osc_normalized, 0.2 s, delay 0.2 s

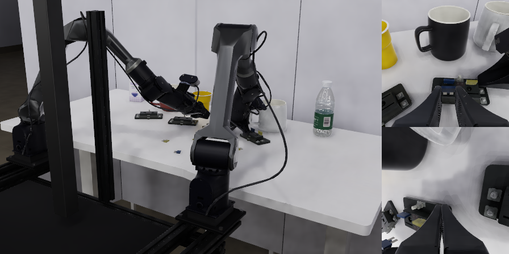R 429 -109 19, 39 47 -79, -31 -74 -60, 0. L 401 -26 59, 82 -26 -51, -30 -95 2, 16. Camera -826 -796 500, 79 53 -32, 56 -83 0

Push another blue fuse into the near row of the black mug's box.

[0.000, 0.000, 0.000, 0.000, 0.000, 0.000, 1.00, 0.005, -0.008, -0.031, -0.003, -0.019, -0.014, 1.00]
